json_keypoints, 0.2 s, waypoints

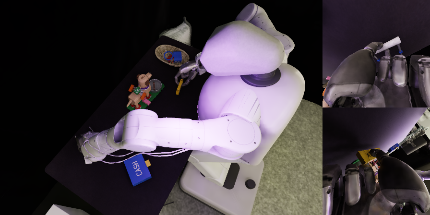R 364 -174 38, -5 64 -76, -100 -9 -1, 11, tips -42 -85 195, -43 -104 196, -25 -77 96, -5 -81 91, 14 -87 80. L 546 426 45, 3 19 -98, 100 -5 2, 15, tips -39 84 193, -40 108 194, -22 72 103, -2 75 100, 16 82 87. Camera 62 534 1045, 27 -43 -86, -85 -53 0
{"right": {"points": [369.8, -251.5, 129.2, 379.2, -172.9, 37.7, 348.3, -175.5, 37.5], "thumb": [-42.1, -85.3, 194.8], "index": [-42.7, -104.4, 196.1], "middle": [-25.5, -76.6, 96.1], "ring": [-5.2, -81.3, 91.4], "little": [14.0, -86.7, 80.5]}, "left": {"points": [542.8, 403.8, 162.9, 563.7, 425.5, 45.5, 529.1, 427.2, 44.8], "thumb": [-39.4, 84.4, 192.6], "index": [-39.9, 108.1, 193.6], "middle": [-21.9, 71.8, 103.0], "ring": [-2.0, 75.1, 100.0], "little": [16.0, 82.4, 87.5]}}

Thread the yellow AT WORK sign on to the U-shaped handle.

{"right": {"points": [369.8, -251.5, 138.8, 373.9, -173.6, 47.1, 354.0, -175.2, 47.0], "thumb": [-42.5, -84.6, 195.2], "index": [-42.5, -103.8, 195.8], "middle": [-25.6, -76.7, 96.0], "ring": [-5.2, -81.2, 91.5]}, "left": {"points": [542.8, 403.6, 162.9, 558.3, 425.7, 45.4, 534.6, 426.8, 44.9], "thumb": [-39.4, 84.3, 192.7]}}
